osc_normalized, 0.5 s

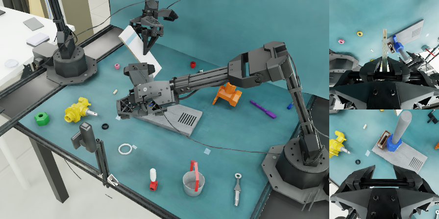R -99 32 87, 45 36 -82, 64 -76 1, 64. L 89 158 176, -39 -13 -91, -26 -93 25, 16. Camera -682 -439 796, 61 40 -69, 55 -84 0

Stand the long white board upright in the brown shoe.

[-0.001, 0.003, -0.002, 0.000, 0.000, 0.000, -0.91, -0.159, -0.095, 0.087, 0.139, 0.205, 0.163, 1.00]
